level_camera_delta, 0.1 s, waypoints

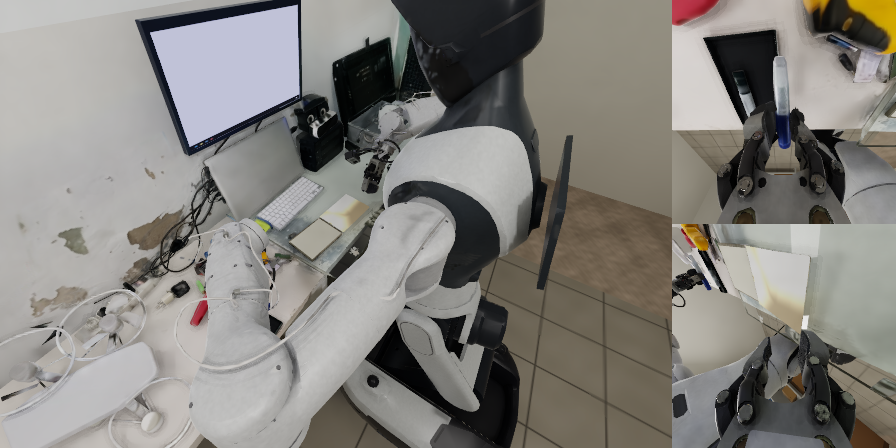R 120 666 783, -39 71 -59, 46 70 54, 37. L -219 685 357, -12 99 7, 53 0 85, 17. Camera 747, 1 74 68, 100 -1 0

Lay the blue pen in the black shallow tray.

R500500500500500500501 L493508488500501500483
